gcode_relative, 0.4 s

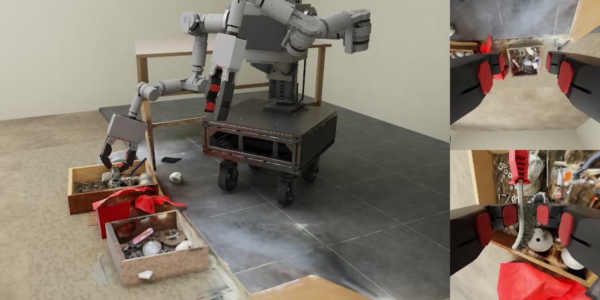R 467 -680 119, 30 -27 -92, -76 52 -40, 12. L 596 30 545, 20 -14 -97, 63 78 2, 106. Base. Camera 1877 843 949, -81 -48 -34, -51 86 0

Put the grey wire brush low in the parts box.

T1 G91 G1 X68.6 Y-48.8 Z2.2 A-2.1 B-4.1 C-0.8 S3.8
